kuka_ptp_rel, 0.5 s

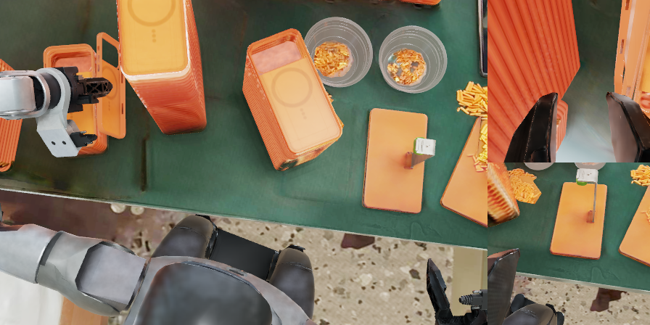R joints 71 -62 -95 -30 87 51 42, 167 -271 247, 71 35 -61, 39 -92 -7, 81. L joints 9 95 28 14 41 -77 -26, 236 287 144, 44 -26 -86, -26 88 -39, 27. Camera 82 -6 956, 15 6 -99, 36 -93 0

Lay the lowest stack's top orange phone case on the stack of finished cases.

L: PTP_REL {A1 -16.53, A2 8.18, A3 -23.25, A4 -12.54, A5 24.91, A6 -0.24, A7 24.42}
L: GRIP(34.0)
